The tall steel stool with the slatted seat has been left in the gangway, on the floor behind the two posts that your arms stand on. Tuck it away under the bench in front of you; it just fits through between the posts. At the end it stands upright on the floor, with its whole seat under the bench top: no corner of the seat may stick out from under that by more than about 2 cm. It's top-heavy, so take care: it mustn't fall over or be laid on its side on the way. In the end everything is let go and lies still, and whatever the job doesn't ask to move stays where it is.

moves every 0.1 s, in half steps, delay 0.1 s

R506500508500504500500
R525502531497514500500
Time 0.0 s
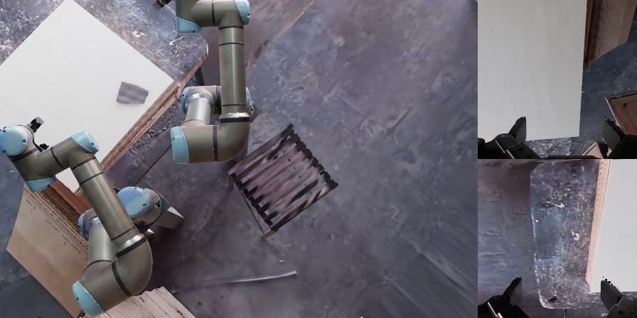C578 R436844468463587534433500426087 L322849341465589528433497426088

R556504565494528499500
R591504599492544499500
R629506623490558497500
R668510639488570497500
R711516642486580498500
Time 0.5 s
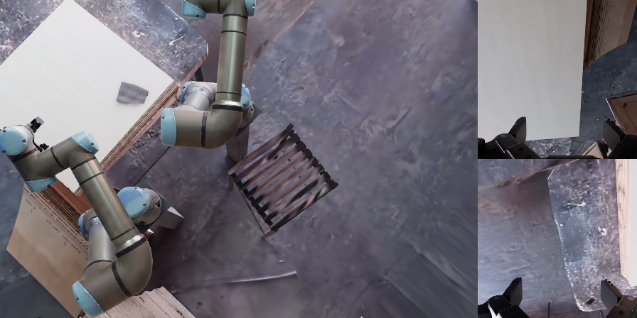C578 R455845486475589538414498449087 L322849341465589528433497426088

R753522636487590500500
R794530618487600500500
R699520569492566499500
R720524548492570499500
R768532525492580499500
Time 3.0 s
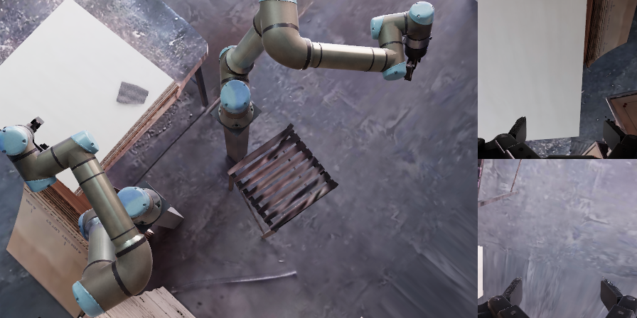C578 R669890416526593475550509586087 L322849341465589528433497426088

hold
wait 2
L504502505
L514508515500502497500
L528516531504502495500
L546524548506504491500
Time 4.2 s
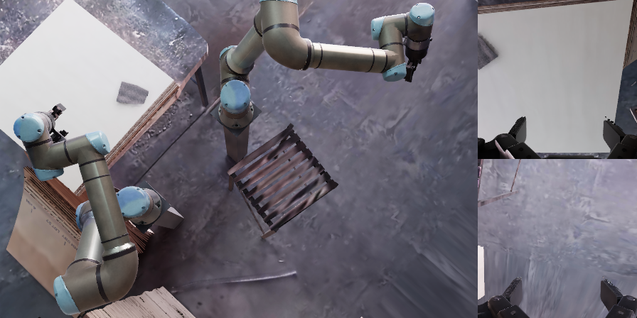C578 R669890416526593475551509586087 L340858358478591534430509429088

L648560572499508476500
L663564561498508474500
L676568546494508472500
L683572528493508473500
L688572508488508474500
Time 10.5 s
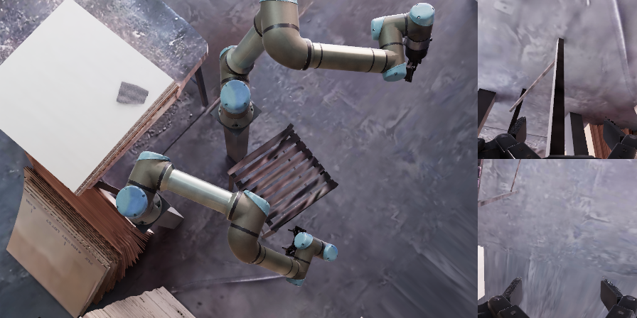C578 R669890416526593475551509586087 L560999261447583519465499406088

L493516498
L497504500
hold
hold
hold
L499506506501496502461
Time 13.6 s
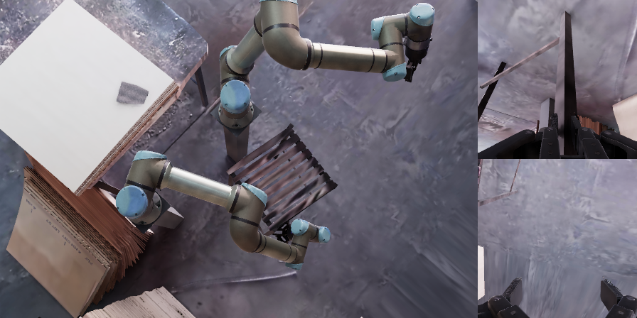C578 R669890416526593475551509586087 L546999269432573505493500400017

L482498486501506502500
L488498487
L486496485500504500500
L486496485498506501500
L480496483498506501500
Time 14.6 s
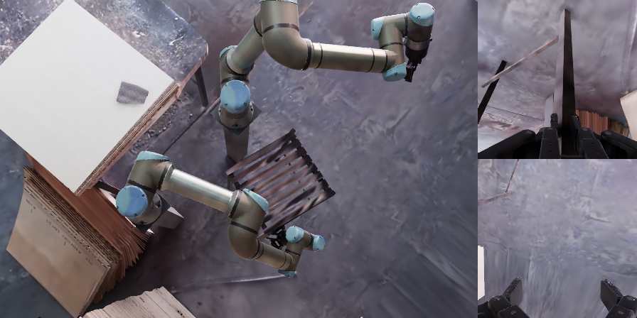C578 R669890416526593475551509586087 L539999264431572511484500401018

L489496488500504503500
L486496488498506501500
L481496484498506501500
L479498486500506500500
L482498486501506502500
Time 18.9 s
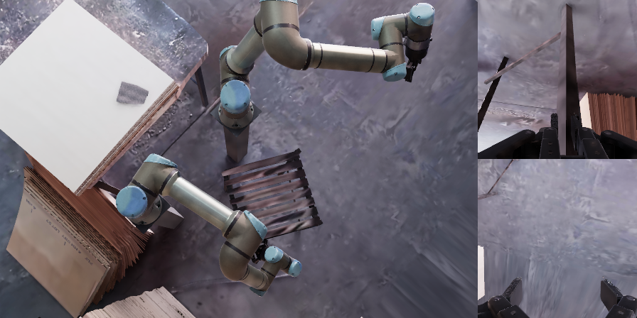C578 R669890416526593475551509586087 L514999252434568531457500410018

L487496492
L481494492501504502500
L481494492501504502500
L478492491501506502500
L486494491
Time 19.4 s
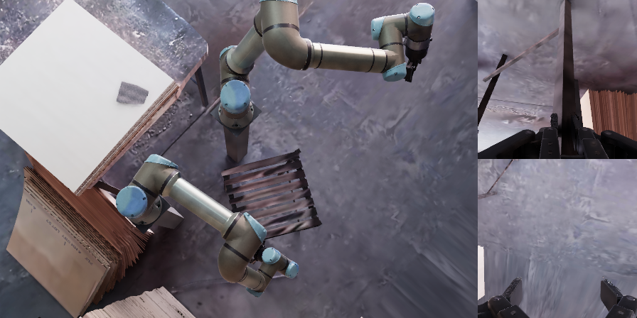C578 R669890416526593475551509586087 L511999252434567533455500411018

L486494491
L487494492500504500500
L480494490
L500500500500500500500
L500500500
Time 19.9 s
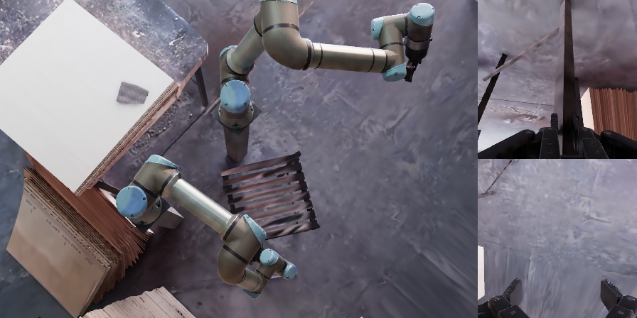C578 R669890416526593475551509586087 L508999251434567535453500412018

L514502502
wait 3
L498500501
L495502504
L492502506500502500500
L488500507501504502500
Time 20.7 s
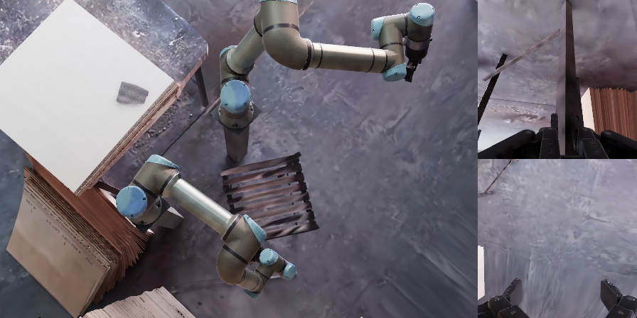C578 R669890416526593475551509586087 L508999251434567535453500411018

L484498509501506502500
L481498512501506502500
L484498509
L484498509500506500500
L483498510
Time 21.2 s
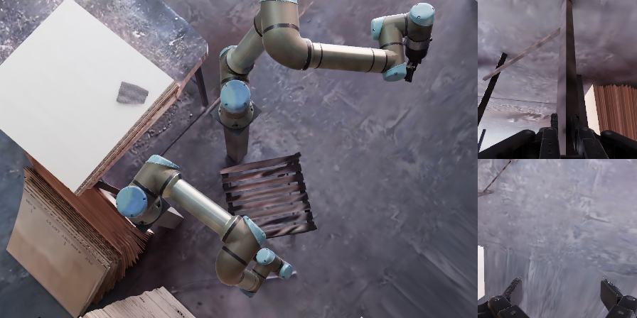C578 R669890416526593475551509586087 L505999253435567537450500413018

L481498514501506502500
L482498513501506502500
L482498513501508502500
L481498512501506502500
L484498512501504502500
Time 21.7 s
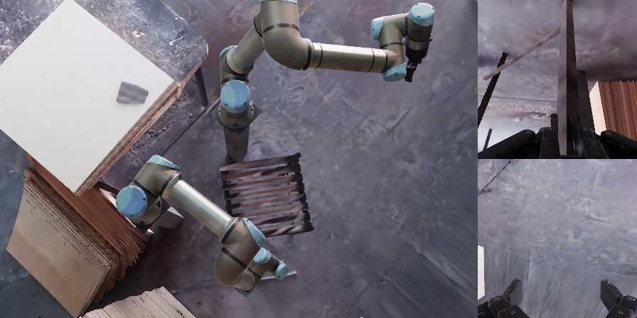C578 R669890416526593475551509586087 L500999256436566540446500416018

L484498512501504502500
L482498513501506502500
L482498513500508500500
L482496513500506500500
L482496513501506502500
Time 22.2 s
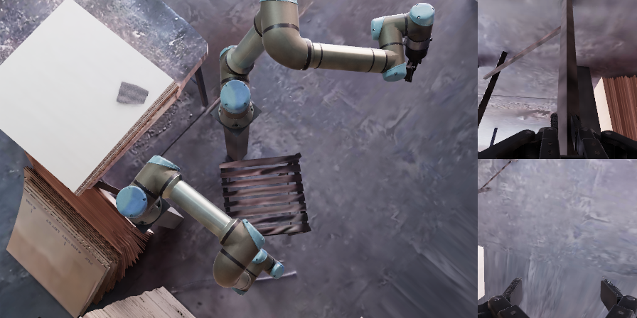C578 R669890416526593475551509586087 L497999259438565543443500418018

L482498513501506502500
L484498512501506502500
L484498515501506502500
L485498514
L484498515501506502500
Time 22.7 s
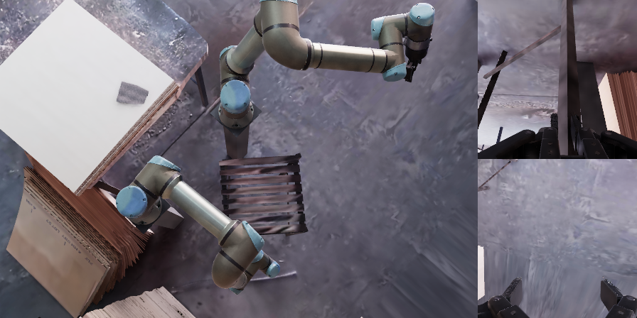C578 R669890416526593475551509586087 L493999262439564546440500420018

L484498515500506500500
L484498515500508500500
L482498516502506499500
L485498514503506500500
L485498514
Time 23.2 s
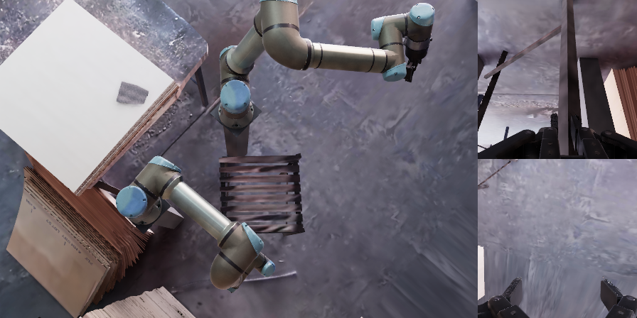C578 R669890416526593475551509586087 L489999265441564549436500423018

L485498514501506502500
L482498516501506502500
L500500500500500500500
L500500500
L512500489
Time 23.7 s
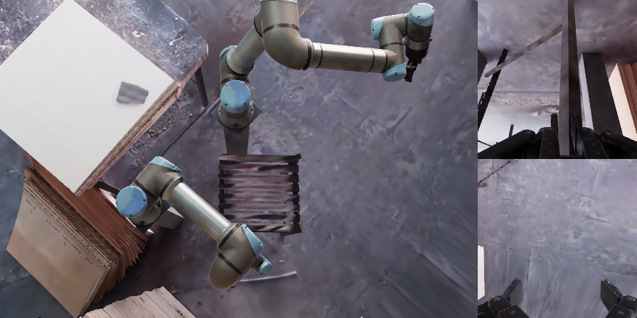C578 R669890416526593475551509586087 L487999266442563551435500424018

L497500502
hold
hold
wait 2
L492500503501502502516
L486500508501504502516
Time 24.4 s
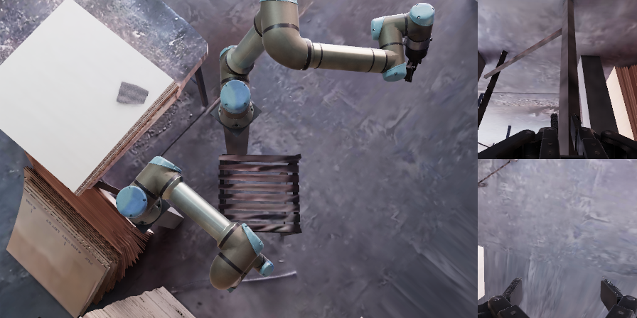C578 R669890416526593475551509586087 L488999266441564550435500424018

L484500509501504502514
L489500508
L493500510500502500500
L490500513500504500500
L488500514500506500500
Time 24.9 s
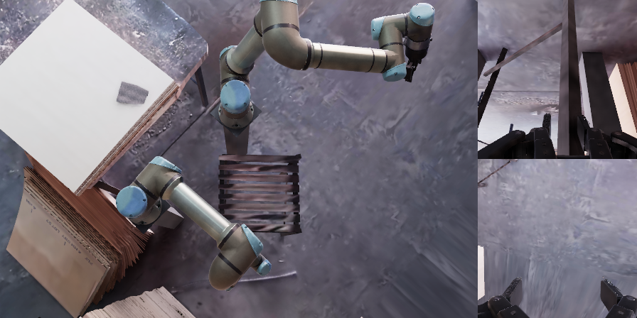C578 R669890416526593475551509586087 L485999268442563552434500425034

L487498512500506500500
L486498515
L488498514500506500500
L488498511
L488498511
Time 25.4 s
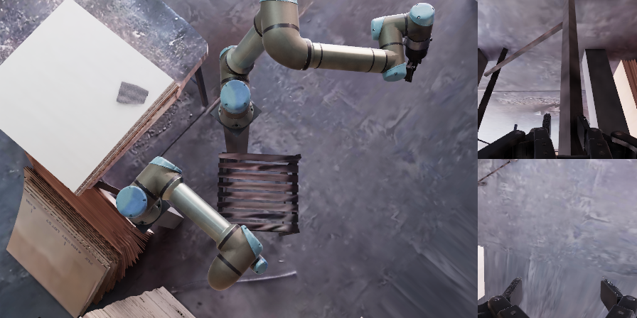C578 R669890416526593475551509586087 L482999271444563554431500427034

L490498510500504500500
L492498509
L492498509
L493498508500502500500
L493498508
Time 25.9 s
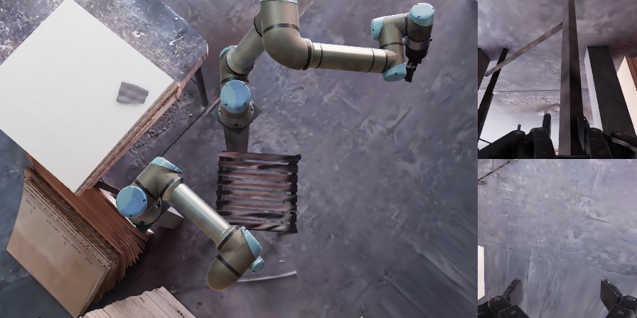C578 R669890416526593475551509586087 L480999273445563555430500429034

L495498506500504500500
L495498506
L495498506
L495498506
L496498505500502500500
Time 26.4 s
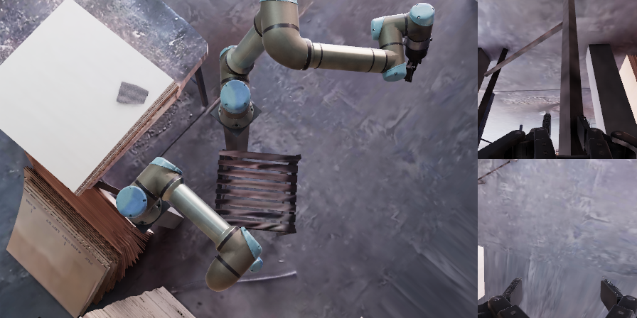C578 R669890416526593475551509586087 L479999274446563555428500430034

L496498505
L496498505
L497498502500504500500
L496498505
L496500505
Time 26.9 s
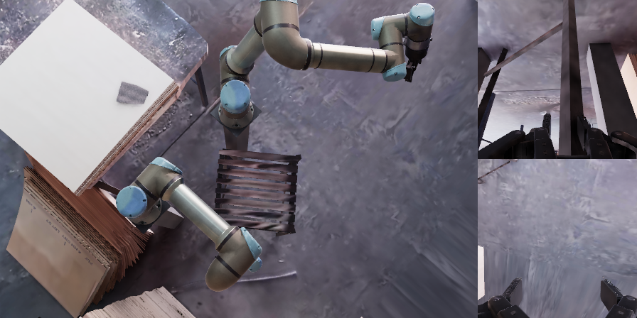C578 R669890416526593475551509586087 L478999275447563556427500431034

L495498506
L495498506
L495498506
L498500504
hold
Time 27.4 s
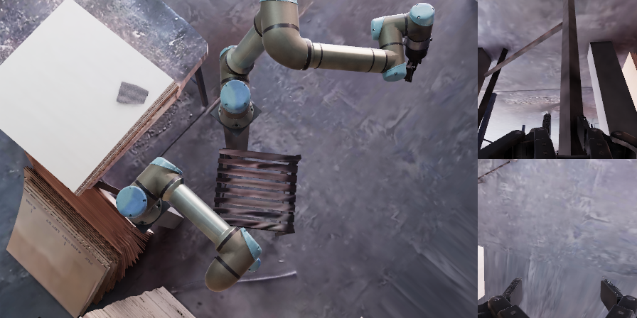C578 R669890416526593475551509586087 L478999276447563556427500432034

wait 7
L505502494498502501500
L525510469494504502500
L554520435488506501500
L582528396481508502500
L605526367475510503500
L621522345470514503500
L631510331467516502500
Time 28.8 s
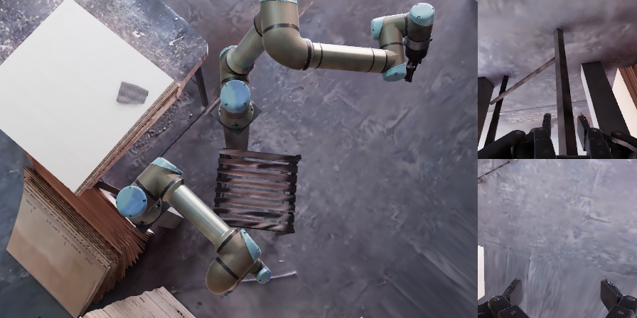C578 R669890416526593475551509586087 L494999256449569551423490437034

L634496321465518503500
L631480318465518503500
L622466325467518502500
L609456339468518501500
L594450358470518500500
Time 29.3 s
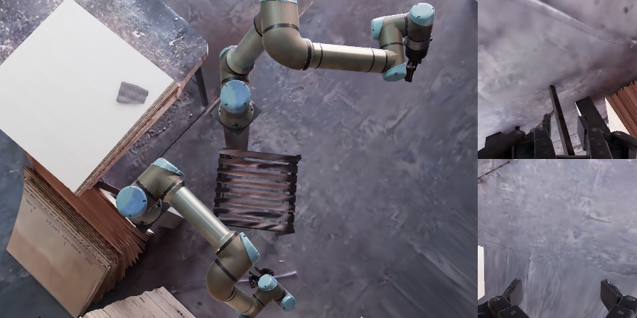C578 R669890416526593475551509586087 L523999217454580537416473452034

L575452382474516499500
L553458411480512500500
L531472445488506501500
L511488474
L501498492
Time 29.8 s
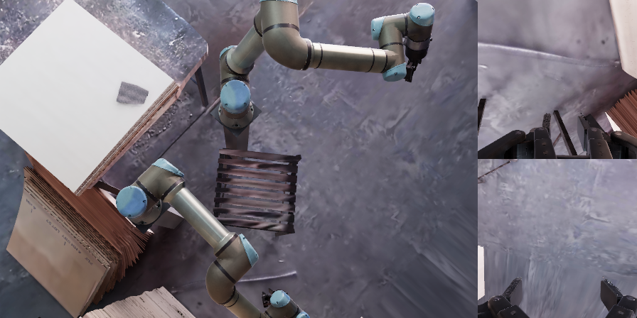C578 R669890416526593475551509586087 L537999196456586528412467465034

hold
hold
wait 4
R503510498
R510538493498506501500
R519584486498516504500
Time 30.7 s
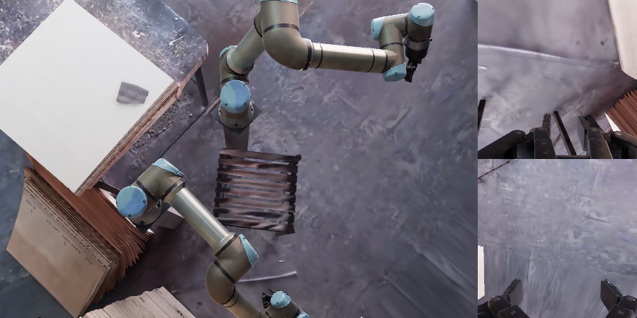C578 R670891415526593475551509586087 L537999195456586528412467465034

R523630478494526505500
R523672470492532506500
R517708462488538504500
R503744458485542504500
R484768452481548502500
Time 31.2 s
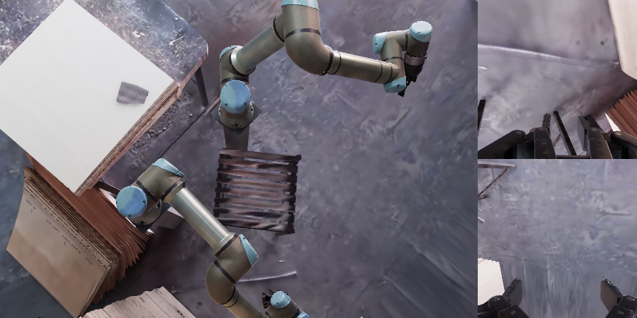C578 R674926409516592465568515571087 L537999195456586528412467465034

R459786448478550501500
R430796443476552498500
R445692463484532499500
R424690462482530499500
R395710456476534495500
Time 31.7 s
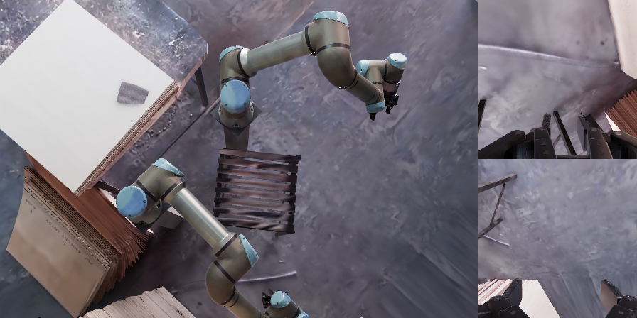C578 R664983398501585448588524541087 L537999195456586528412467465034

R404688462479530496500
R387674462480528493500
R358682456476530491500
R370660459477526492500
R363638463476524491500
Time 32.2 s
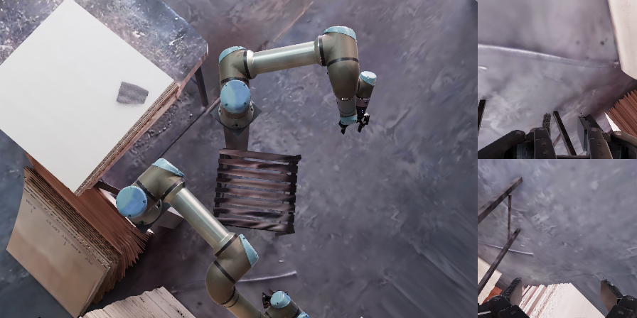C578 R637999388491575434596524513087 L537999195456586528412467465034

R337638459473524487500
R271676446465530483500
R275642448467526482500
R284612454468520484500
R303584460471516484500
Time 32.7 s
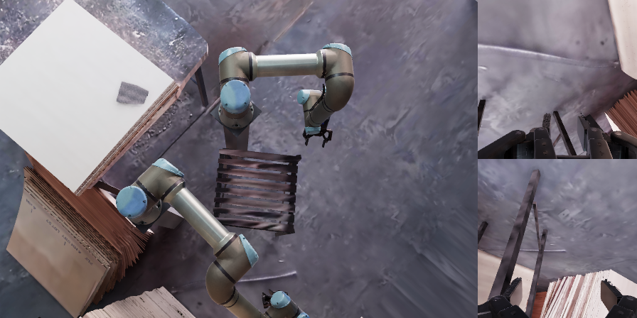C578 R596999378484559421599513490087 L537999195456586528412467465034

R328560466476512488500
R358540473482510489500
R393526480486506491500
R433514487492504493500
R471506494
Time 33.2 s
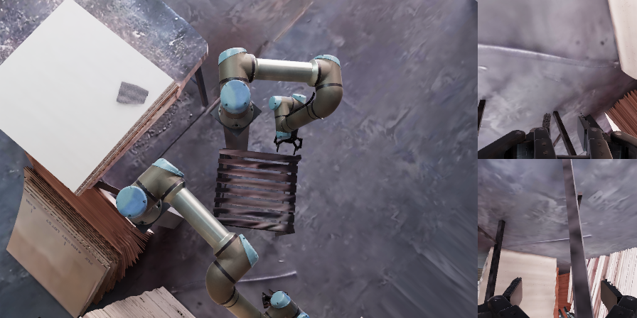C578 R562999372482548414598501480087 L537999195456586528412467465034

R492500499
hold
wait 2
R498508491498498501500
R498516481496496501500
R499522476496496501500
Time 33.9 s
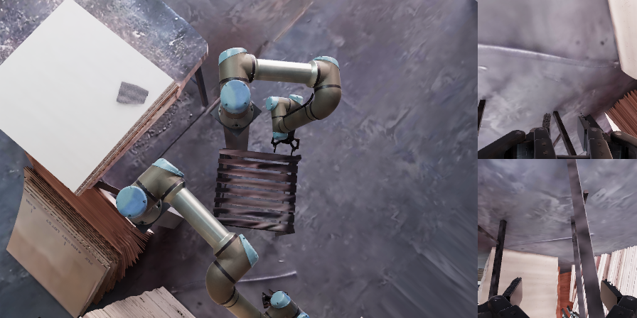C578 R560999370482547413598500480087 L537999195456586528412467465034

R499522476496496501500
R500516483
R497512480496498501500
R497512475496500501500
R495512474494500502500
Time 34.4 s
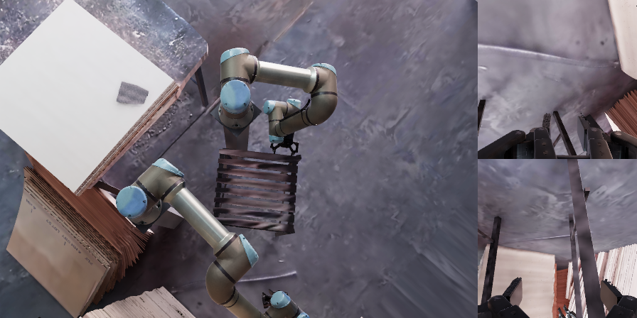C578 R559999366484544412598500482087 L537999195456586528412467465034

R497508480
R498504484
R500502483
R500500483
R504498485499502498500
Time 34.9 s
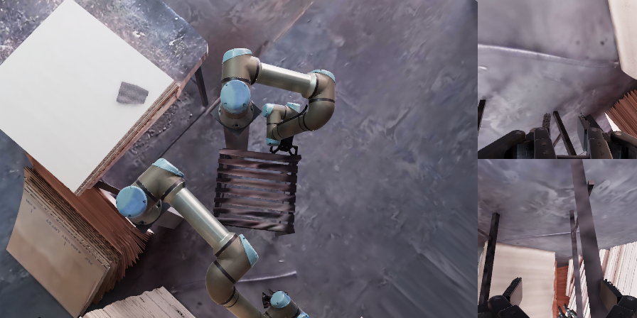C578 R559999361484542411598501482087 L537999195456586528412467465034

R506500485499504498500
R511500484500506500500
R514498482
R518498477500506500500
R520498473499506498500
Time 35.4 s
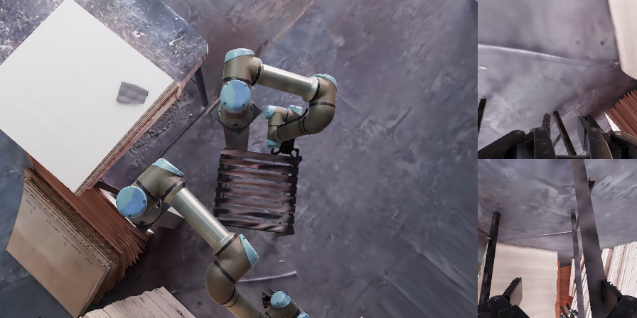C578 R560999357481542411598501479087 L537999195456586528412467465034

R519498468499508498500
R520496470500508500500
R520496470500508500500
R518496474500508500500
R517498472499506498500
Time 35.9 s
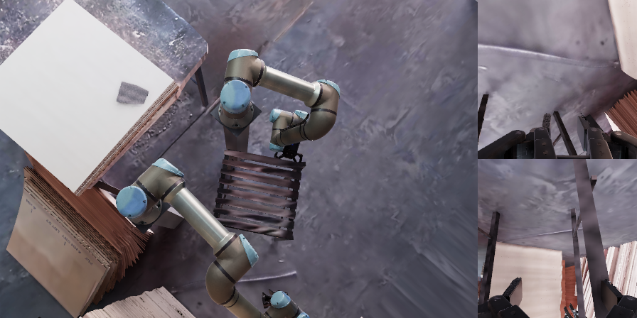C578 R563999351476542413596501473087 L537999195456586528412467465034

R517496470499508498500
R519496468497508500500
R515496469498508501500
R517496470500508500500
R516496471500506500500
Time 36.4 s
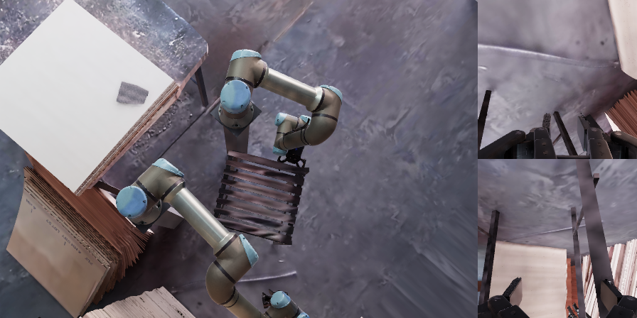C578 R567999345471541414595500468087 L537999195456586528412467465034

R516498471500506500500
R516498471497506500500
R513498468500508500500
R516496468499508498500
R515496466500508500500
